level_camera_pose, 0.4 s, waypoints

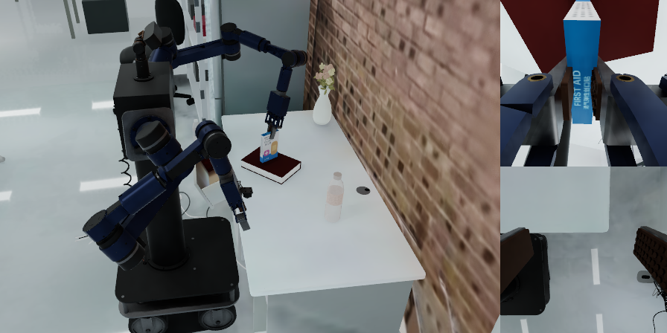R -15 917 1057, 29 96 5, 13 1 -99, 75. L 87 998 1698, -21 97 -16, 61 0 -79, 11. Camera 1169, 0 56 83, 100 0 0
R496729514529596505513501401075 L522750675479597484561500421011

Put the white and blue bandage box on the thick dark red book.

R497729515 L522751675479597484561500420005
